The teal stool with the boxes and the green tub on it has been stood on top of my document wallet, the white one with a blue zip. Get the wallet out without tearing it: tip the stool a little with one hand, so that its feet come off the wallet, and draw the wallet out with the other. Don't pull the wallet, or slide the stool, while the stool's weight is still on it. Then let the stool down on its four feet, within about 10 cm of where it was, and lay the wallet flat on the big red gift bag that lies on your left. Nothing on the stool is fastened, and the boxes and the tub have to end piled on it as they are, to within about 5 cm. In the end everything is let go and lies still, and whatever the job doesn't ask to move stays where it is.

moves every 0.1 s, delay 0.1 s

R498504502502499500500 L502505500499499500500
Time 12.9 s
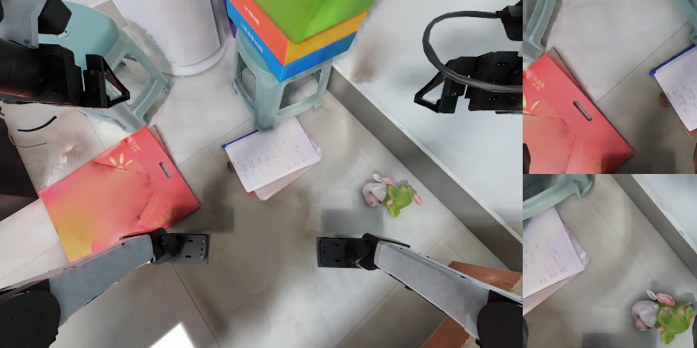C574 R581567303500588548600500499098 L431568307505589545600498494098

R495507505503498501500 L504509500498498500500
R489514509508496502486 L509519500497496499494
R483516511512494502486 L514525501497494499493
R475521511514491504478 L517531499495492499490
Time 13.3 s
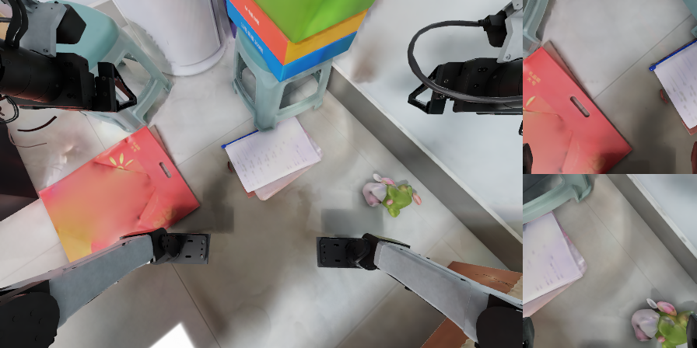C574 R581572307500586552600500500088 L433574307505591541600497496094

R472524512515490505485 L518532498495490499493
R474521509512491505493 L514525498497490500500
R474521509512491506485 L513525498497489500493
R473521512514491506485 L514527499497488500493
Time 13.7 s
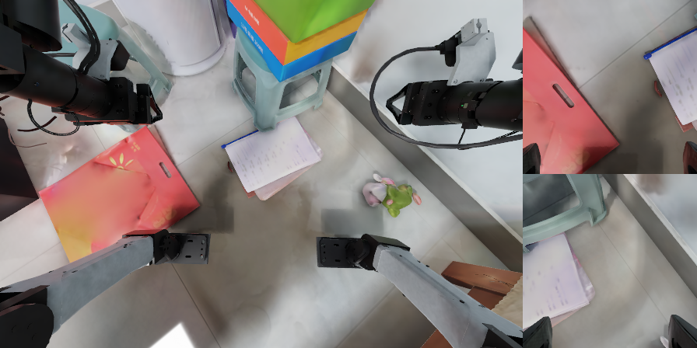C574 R575581312494576564600500508066 L439586306504594533600496502084

R474520509512491506492 L513525499497489499500
R473522509511491506484 L514527499496489499493
R473522513513490506485 L515531500496489499493
R474520510511491506493 L514530500495490499500
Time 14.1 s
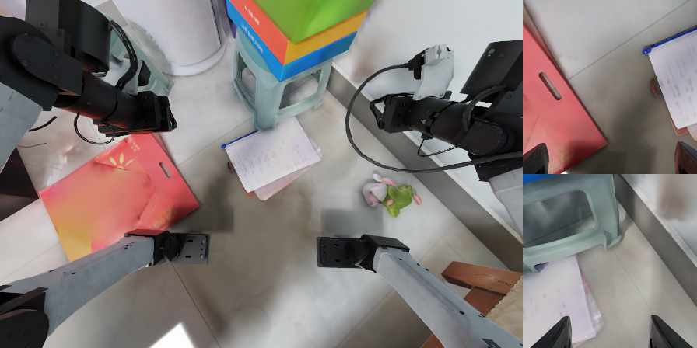C574 R570590318487565575599501516043 L444596306502596529599495510074

R474523509511490506484 L514533500494489499493
R472524512513490506484 L516534501494489500493
R474525509510491505493 L515531500495490500500
R474531509507490505486 L515533500494490500493
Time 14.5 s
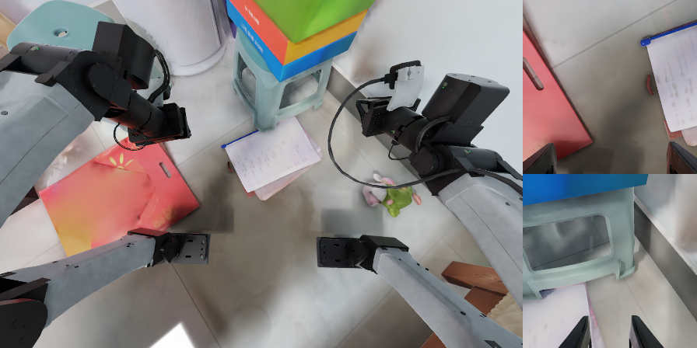C574 R563597324479550584597500524024 L449607305500598522598495519066

R474531513509490505486 L515534501495489499493
R476528511508490505493 L514532500495491499500
R475532510506490506495 L515533498494490500493
R474528515508490506495 L518534500494490499493
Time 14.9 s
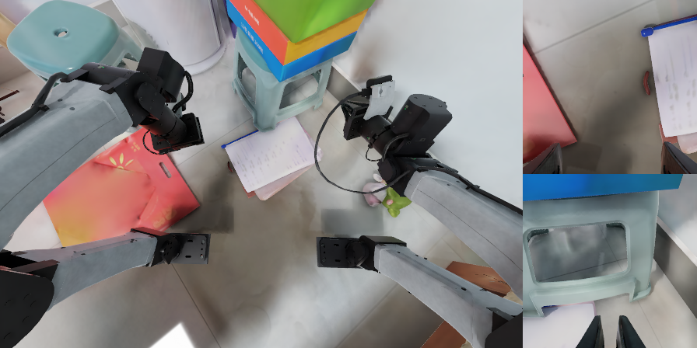C574 R558606330471537588595498532008 L453618305499599515596496527058

R475527513506491506500 L516532500494491499500
R476529514504492506496 L516533498493490499494
R477524516506492506500 L517531498494491499494
R478522517505492506500 L518530498495492498500
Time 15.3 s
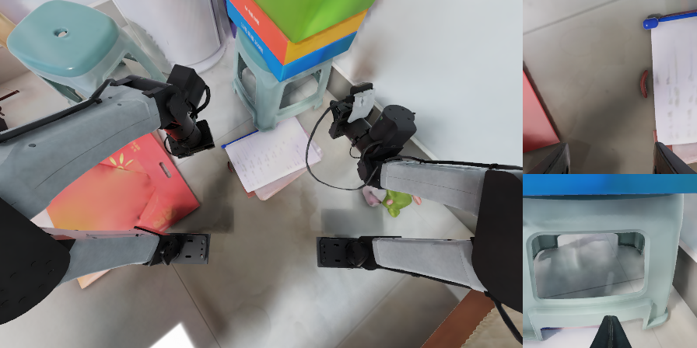C574 R552614337464525590593497538000 L458629306498600509594499535049

R483514512502494505500 L513521497496493498500
R484503514504494505500 L512517498497494498495
R485495517507495504500 L512515499497495498495
R485498517506495504500 L511516498497496499500
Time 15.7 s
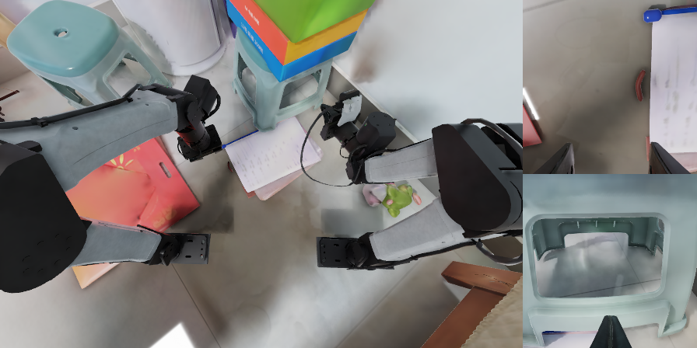C574 R549621340460521589591499541000 L461636305498600505591500541044

R486500514505495504500 L510515498497496499500
R487498513505495503500 L509512498498497499500
R488497510504496503500 L508510498498498498500
R488496510504496503500 L508509498498498498500
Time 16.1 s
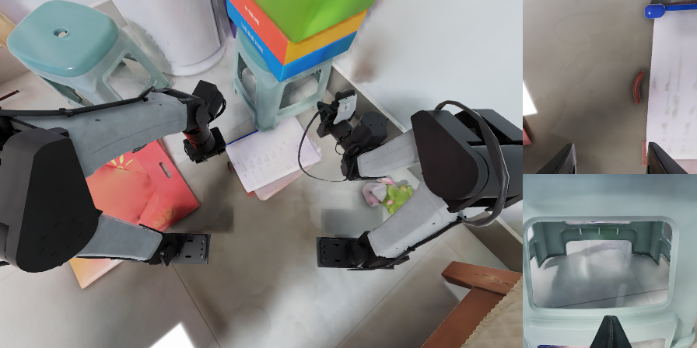C574 R547623343458517589590500543000 L463640305498600502590501544043

R488496510504496503500 L508510498498498499500
R489497511504496503500 L509510498498498499500
R489496509504496502500 L508508499
R490495507503496502500 L506506499
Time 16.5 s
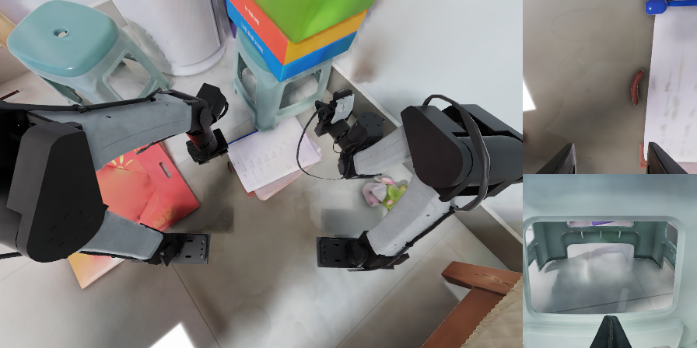C574 R546625345457514589590500544000 L464643305498600500589501546043

R491493506503497502500 L505503499
R491492505503497502500 L505503499
R492492505503497502500 L505503499
R492493505502497502500 L505503499
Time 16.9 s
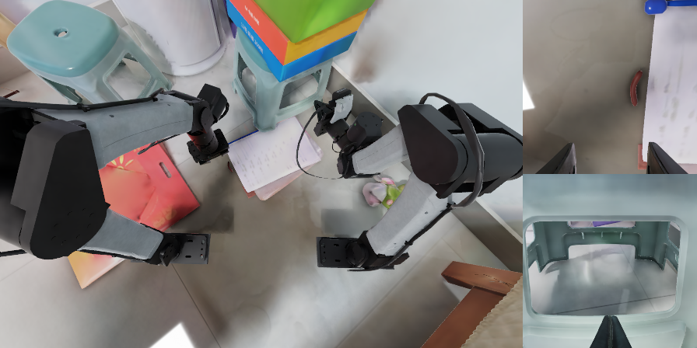C574 R546625346456514589590500545000 L464643305499600500589501547043

R494495504502498501500 L504502499
R496497502 L502501499
R498499501
hold
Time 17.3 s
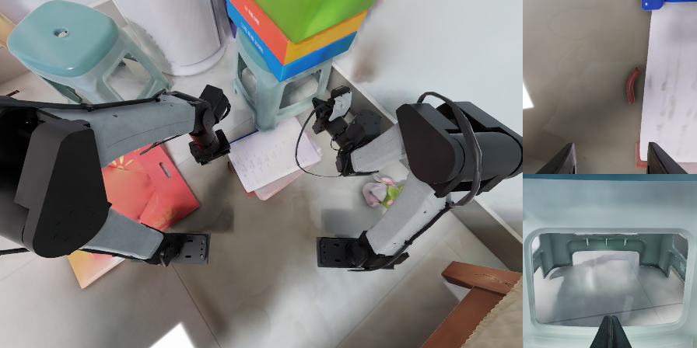C574 R544623347454512588589500546000 L465644305499600500589501547043

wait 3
R498500504 L501502499
R496500507502500501500 L503505499
R491501516504500502500 L506510497
R489503523504500503500 L509514496
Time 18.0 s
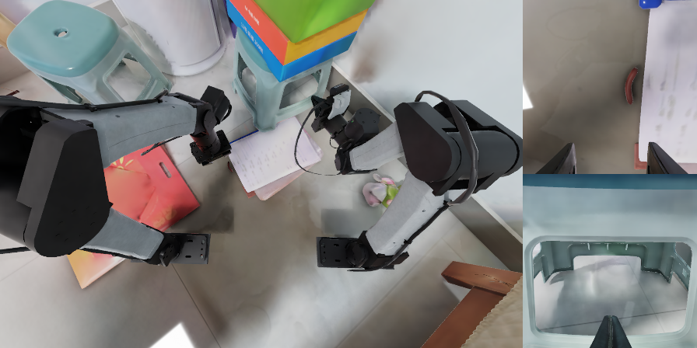C574 R542623349453508588588499548000 L466645305500600501589500546043

R487503529505501504500 L510516494
R487501532507502505500 L511517494
R487501533507503505500 L511517494
R488503534506504505500 L511518494
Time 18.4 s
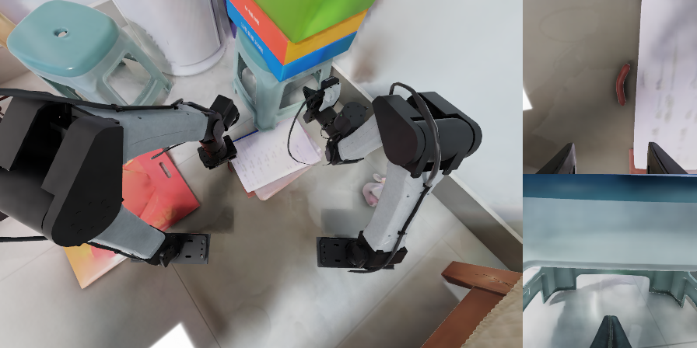C574 R536623358450500587587499550000 L470650303500600501589500545043

R491498530506504505500 L511518494
R494494526505504505500 L510518494
R498486517504504504500 L510517494
R500481511504504504500 L510517494
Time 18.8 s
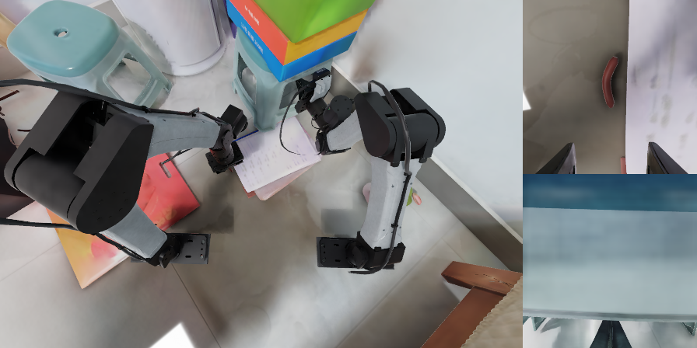C574 R531622367450491586587499550000 L474657302500600501589500545043

R502481507503504503500 L509516495
R502475507504503503500 L508515496
R501474508505503502500 L505513497
R501474508505503502500 L502511498
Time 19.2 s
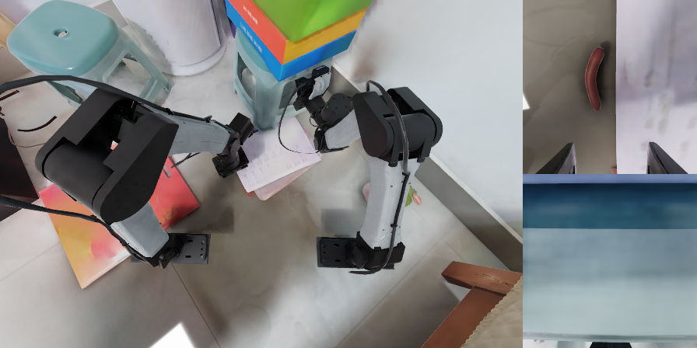C574 R530621368450490586587501550000 L478663300500600500589500546043

R502474509505504502500 L501510498
R503475509505504502500 L501509499
R503475508505504502500 L500506499
R502474508506503502500 L500506499
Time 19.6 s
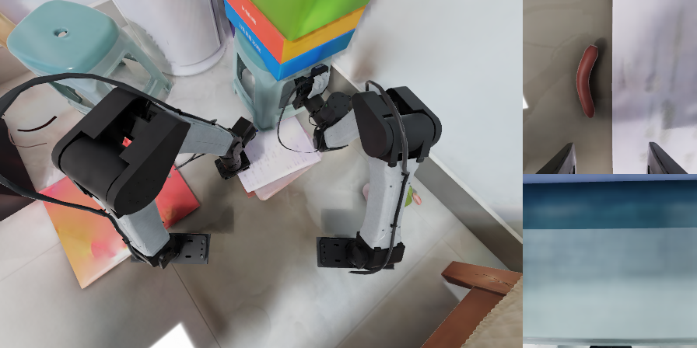C574 R530621369451490586587502550000 L478666300500600500589500546043

R502474509506503502500 L500507500
R502474509506503501500 L500506500
R501474510506503501500 L500504499
R500473510507503501500 L500503499
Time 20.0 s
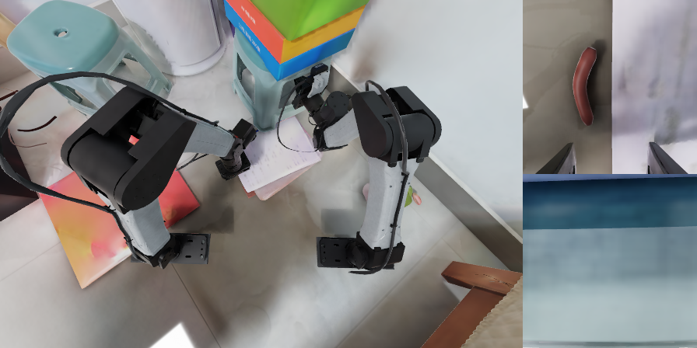C574 R529621369451490586587502550000 L478668299500600500589500546043

R500472510507503501500 L500502500
R500472510507503502500
R500472510507504502500
R501473510507504502500
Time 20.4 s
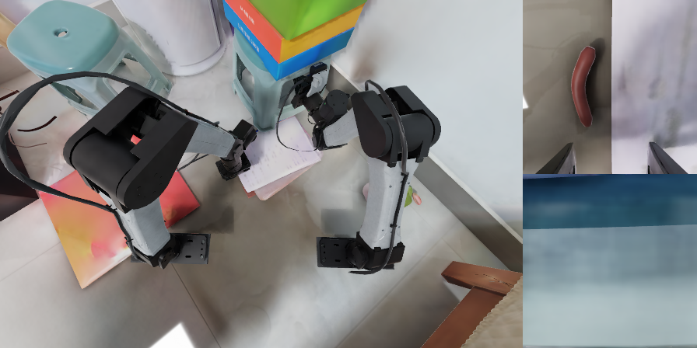C574 R529621370450491586587502550000 L479668299500600500589500546043

R502472509508504501500
R502472509508503501500
R502472508508503501500
R502472508508503502500
R502473508507503502500
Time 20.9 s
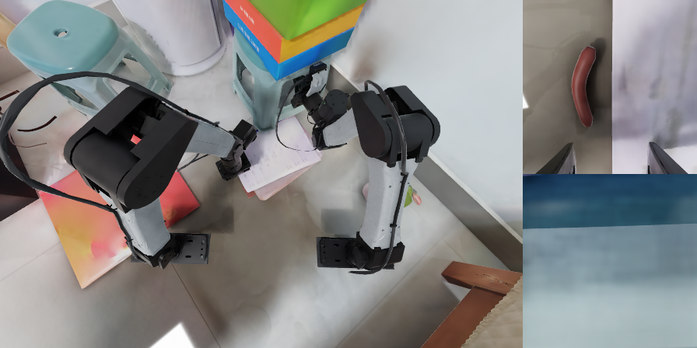C574 R529621370451491587587503549000 L479668299499600500589501546043

R502473508507503501500
R501474506507502501500
R501474505508502501500
R501474504508501501500
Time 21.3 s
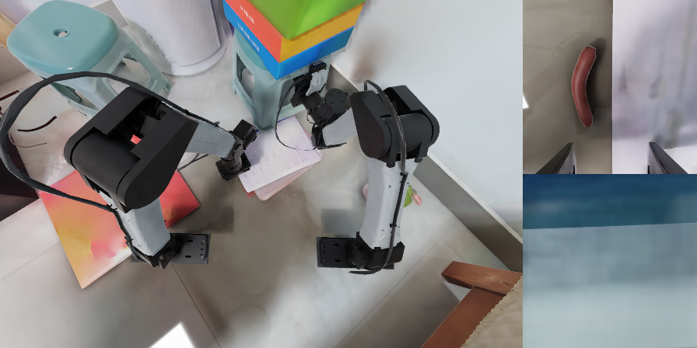C574 R529621371453491588588503548000 L479668299499600500589501546043

R501475504507501501500
R501477503507501501500
R502479502506500501500
R502481501505500501500
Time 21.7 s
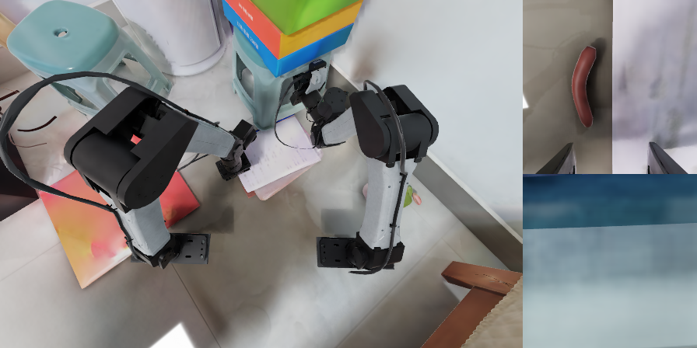C574 R528619372453490588588502547000 L479668299499600500589501546043

R502483500505500501500
R502484500504500500500
R502485500504500500500
R501487500503500500500
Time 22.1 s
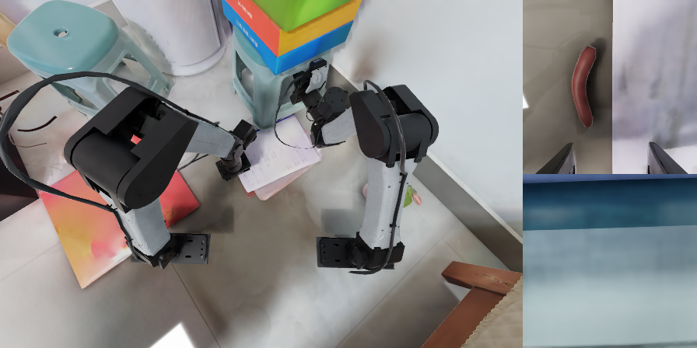C574 R528618372453488588588502547000 L479668299499600500589501546043

R500488500
R500488500
R500489500 L500500500500500500460
R500489499 L500500500500500500460
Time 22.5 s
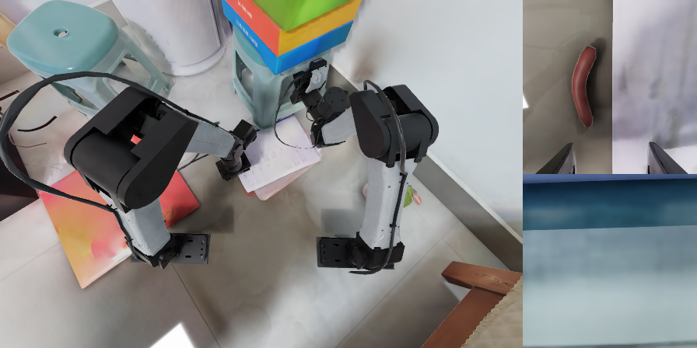C574 R528618372453488588588502547000 L479668299500600500589500546031

R499489499 L500500500499500500480
R499490499 L500500500500500500493
R499492499 L500500501500500500493
R500496500 L500499500500500500493
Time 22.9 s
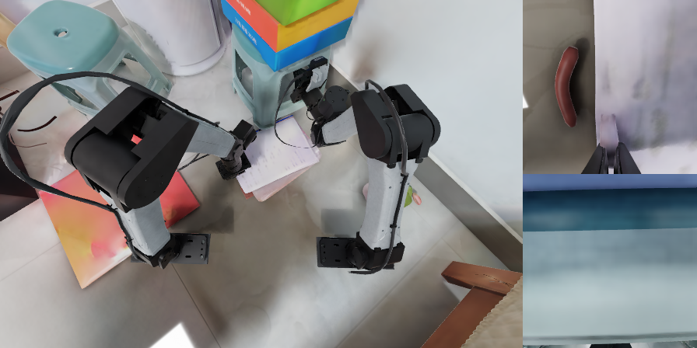C574 R528616372453486587588501547000 L479669299499600500588501547007

R500502500
R500508500
R499513500497499499500
R499515500496499499500
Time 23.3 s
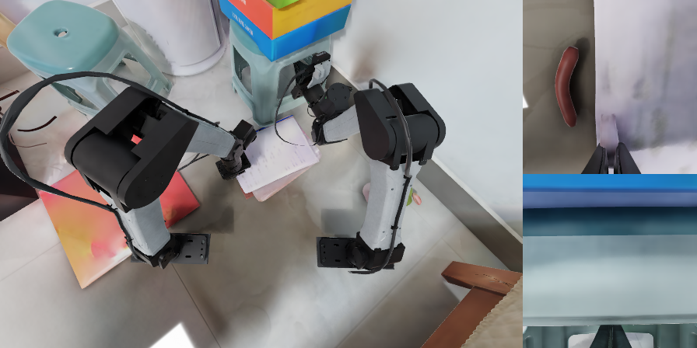C574 R528611372453482587588500547000 L479669299499600500588501547007

R499515500496499499500
R499515500496500499500
R500514500496500500500
R500514500496500500500
R500514500497500500500 L498499499
R499514501497500500500 L495498498
R499514502497500500500 L486495493
R498514504497500500500 L479493489
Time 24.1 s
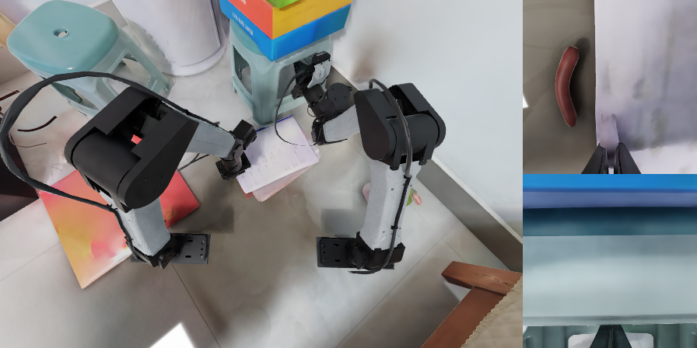C574 R528611372453482587588500547000 L478669299499600499588501547007

R498515504497500500500 L469489491
R498516504496500499500 L464486496
R500518504496501499500 L459485498
R500519503496501500500 L458486499502502499493
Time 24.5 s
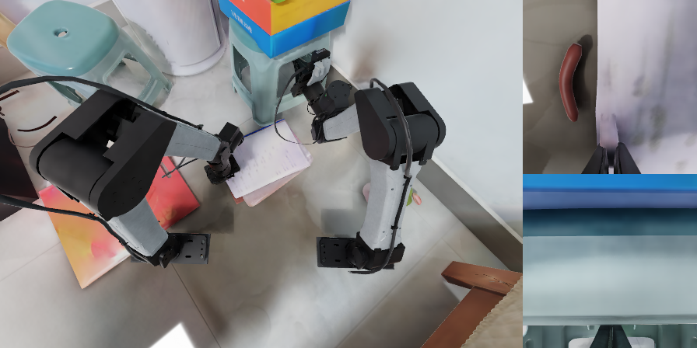C574 R528610373453482586588499548000 L468667295498600497588503548007

R501520502496501500500 L467488501502503499493
R501521502496501500500 L467488501502504499493
R501521502496501500500 L463487501502504499493
R501521502496501500500 L466488501502503499493
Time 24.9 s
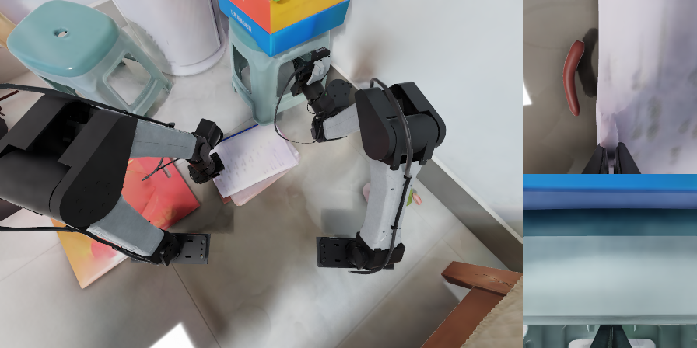C574 R527610374452482586588499548000 L456664295500600499587501549007

R501521501495501500500 L465487502501503500493
R502522500495501500500 L464485503501504500493
R502521500495501499500 L465485505502504500493
R501519499495501499500 L464484509503504500493
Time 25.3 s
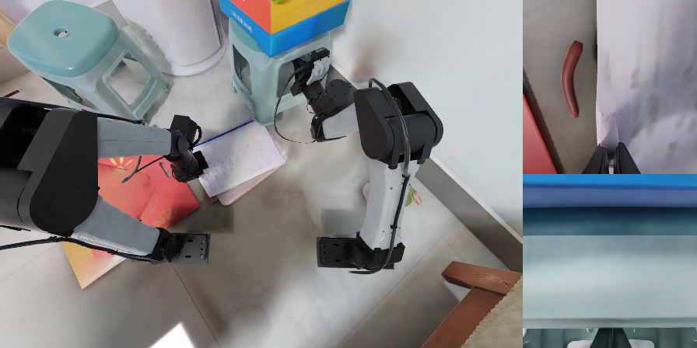C574 R528611374453482586588499548000 L444661295500600497587501550007

R501513499496501500500 L462482512503504500493
R500504498 L463482515504503500493
R500496498 L467481519506504500493
R499491497 L472482517505504500493
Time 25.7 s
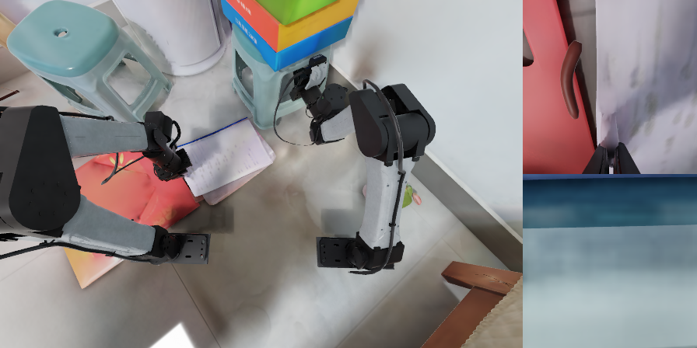C574 R528617375454487588588501547000 L433658296501600496586501550007

R499490497 L476484515505503501493
R499490497 L479485514505503501493
R499490497 L482486513505502501493
R499490497 L484487512504502501494
